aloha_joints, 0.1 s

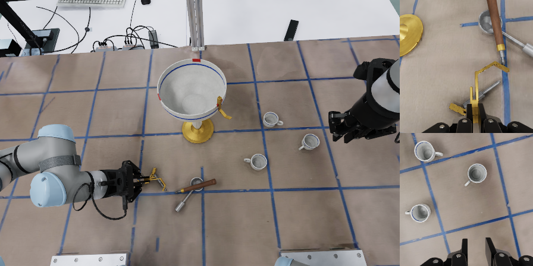R joints 71 -108 110 -92 -90 -4, 384 -368 293, -1 0 -100, -25 -97 0, 24. L joints -74 -100 -125 -217 -59 -78, 348 184 80, 25 -47 -85, -97 -8 -24, 10. Camera 170 -36 814, 42 4 -91, -3 -100 -5
[-1.290, -1.739, -2.181, -3.794, -1.028, -1.353, 0.11, 1.238, -1.892, 1.920, -1.614, -1.570, -0.074, 0.27]

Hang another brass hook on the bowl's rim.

[-1.184, -1.425, -2.288, -3.605, -0.810, -1.314, 0.00, 1.238, -1.892, 1.920, -1.614, -1.570, -0.074, 0.27]
